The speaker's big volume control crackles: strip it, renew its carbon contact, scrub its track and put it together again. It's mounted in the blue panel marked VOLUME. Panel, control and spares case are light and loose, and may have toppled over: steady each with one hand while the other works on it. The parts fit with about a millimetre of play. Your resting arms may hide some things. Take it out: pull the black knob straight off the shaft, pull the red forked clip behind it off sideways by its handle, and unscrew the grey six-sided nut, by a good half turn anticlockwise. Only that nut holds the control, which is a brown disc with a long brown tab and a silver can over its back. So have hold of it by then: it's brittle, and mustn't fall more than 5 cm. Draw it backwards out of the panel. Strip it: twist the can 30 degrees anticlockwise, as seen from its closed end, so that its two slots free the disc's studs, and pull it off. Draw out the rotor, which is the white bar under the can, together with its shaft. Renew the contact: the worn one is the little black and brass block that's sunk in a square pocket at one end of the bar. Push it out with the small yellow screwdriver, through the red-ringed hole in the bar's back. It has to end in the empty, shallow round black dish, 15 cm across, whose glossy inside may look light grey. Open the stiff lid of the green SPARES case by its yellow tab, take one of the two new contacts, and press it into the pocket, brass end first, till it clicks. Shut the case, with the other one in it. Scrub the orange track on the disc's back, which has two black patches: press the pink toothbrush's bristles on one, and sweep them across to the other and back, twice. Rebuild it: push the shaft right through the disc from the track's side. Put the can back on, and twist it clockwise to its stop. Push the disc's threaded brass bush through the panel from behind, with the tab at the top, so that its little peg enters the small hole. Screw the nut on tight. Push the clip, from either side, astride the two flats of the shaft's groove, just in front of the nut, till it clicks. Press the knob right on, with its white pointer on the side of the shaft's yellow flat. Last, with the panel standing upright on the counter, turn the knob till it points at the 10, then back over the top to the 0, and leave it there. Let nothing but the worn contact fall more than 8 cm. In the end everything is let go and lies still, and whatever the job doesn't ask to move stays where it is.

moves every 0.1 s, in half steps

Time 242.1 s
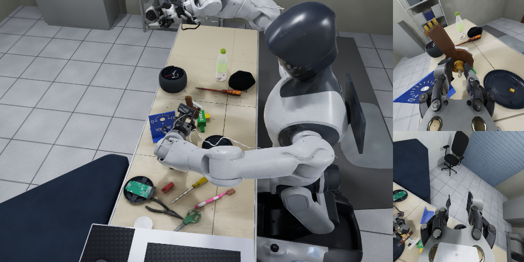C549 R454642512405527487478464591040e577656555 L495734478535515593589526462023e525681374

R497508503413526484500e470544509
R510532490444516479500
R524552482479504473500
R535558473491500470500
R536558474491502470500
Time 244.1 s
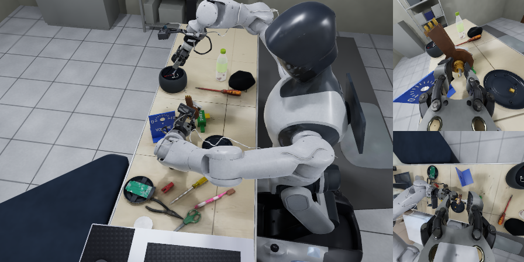C549 R482683493451586485508522597040e570657550 L495734478535515593589526462023e525681374

R524544485499506479500e505474482
R521538491502508482500
R530550482499510473500
R523542484501506477500
R520540486500506480500e496482479
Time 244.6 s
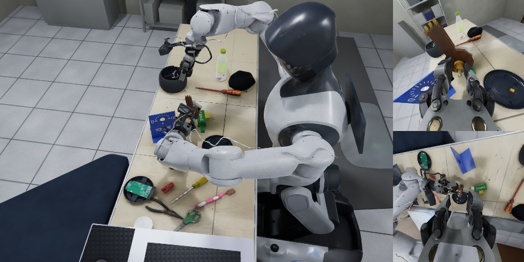C549 R488693488468594487519520596040e569654546 L495734478535515593589526462023e525681374

R526542484501508477500e499480476
R523542489503508480500
R513524493500504489500
R511522495502504490500
R514524495502504487500e503480480
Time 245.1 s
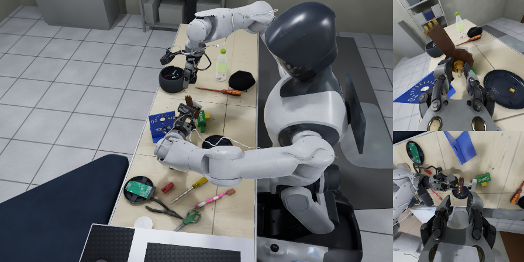C549 R493701485481597488527517595040e568652542 L495734478535515593589526462023e525681374

R513524493500502489500e505476476
R504516502504504493500
R506512500503504494500
R507512496500502494500
R507512496500502494500e506482483
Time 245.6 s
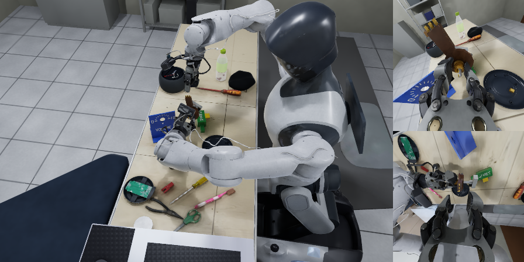C549 R495704484487598488530515594040e568648539 L495734478535515593589526462023e525681374

R509516497502502493500e508476476
R504512504504502496500
R501508501
R500504500
Re504490490
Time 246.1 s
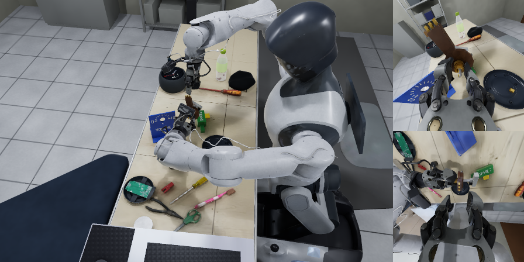C549 R496706483489599489531514594040e569646536 L495734478535515593589526462023e525681374

Re504490490
R500502506
R500502503
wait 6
R497524497501500499500
R494542494503500497500
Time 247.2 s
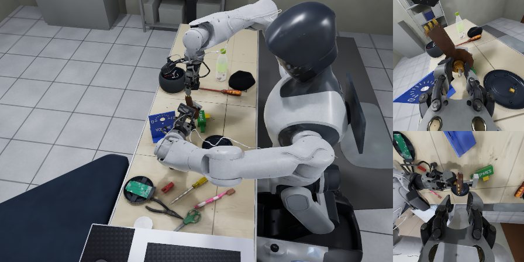C549 R496708483489599491532512594040e569645534 L495734478535515593589526462023e525681374

R500536494
R500528494e498492480
R497528494e501488477
R497524503
R500520500
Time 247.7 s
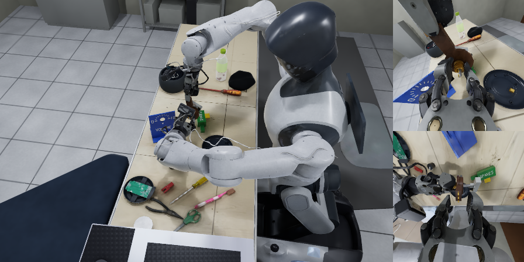C549 R495715482490599491532512594040e568645532 L495734478535515593589526462023e525681374

R500520497
R500518497e501488477
R500514497e505480470
R498506504
R499508501
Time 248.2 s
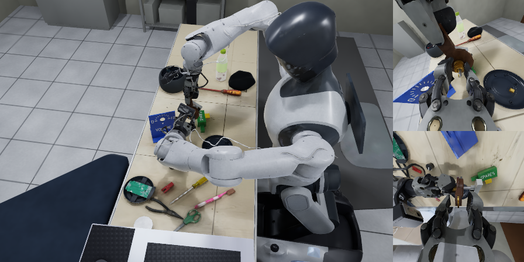C549 R495719482490599491532512594040e568643529 L495734478535515593589526462023e525681374

R499510499
R500514497e502488476
R501512499e505484470
R500504506
hold
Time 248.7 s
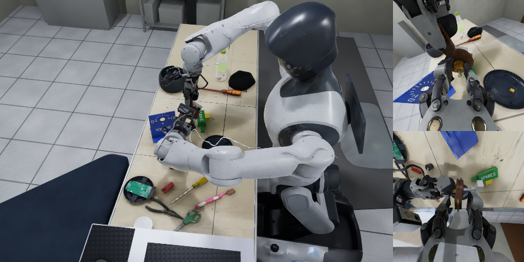C549 R495721482490599491532512594040e569641526 L495734478535515593589526462023e525681374

R500500500501500499460
R500500500501500499460
R497500500501500501474
R499500501500500500486
R499500501500500500486
R499500501500500500486
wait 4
L500500500501500499519
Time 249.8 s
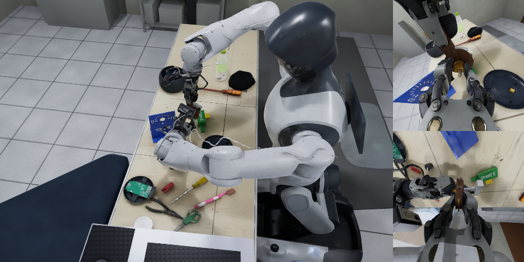C549 R495721482491599491531511594015e569641525 L495734478535514593589526462024e525681374

L500500500501500499519
L500500500500500500515
L499504499
L499504499
L499504499
L499504499
L499504499
L499504499
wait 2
L492500474
